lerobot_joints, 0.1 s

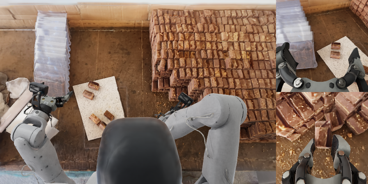R joints 36 -83 -66 -119 139 17 -69, 411 -253 47, 59 -49 -64, -64 -77 0, 36. L joints 82 -84 -123 -127 51 -32 -63, 460 341 227, 93 -26 -26, -27 -96 0, 121. Camera 66 -7 1112, 39 -1 -92, -1 -100 1
{"right_j1.pos": 36.1, "right_j2.pos": -83.4, "right_j3.pos": -66.0, "right_j4.pos": -119.1, "right_j5.pos": 138.6, "right_j6.pos": 17.2, "right_j7.pos": -69.0, "right_grip.pos": 30, "left_j1.pos": 82.2, "left_j2.pos": -84.3, "left_j3.pos": -122.8, "left_j4.pos": -126.8, "left_j5.pos": 50.9, "left_j6.pos": -32.4, "left_j7.pos": -62.8, "left_grip.pos": 100}

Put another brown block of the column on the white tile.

{"right_j1.pos": 37.3, "right_j2.pos": -84.5, "right_j3.pos": -65.8, "right_j4.pos": -120.2, "right_j5.pos": 139.3, "right_j6.pos": 16.7, "right_j7.pos": -69.1, "right_grip.pos": 15, "left_j1.pos": 82.2, "left_j2.pos": -84.3, "left_j3.pos": -122.8, "left_j4.pos": -126.8, "left_j5.pos": 50.9, "left_j6.pos": -32.4, "left_j7.pos": -62.8, "left_grip.pos": 100}
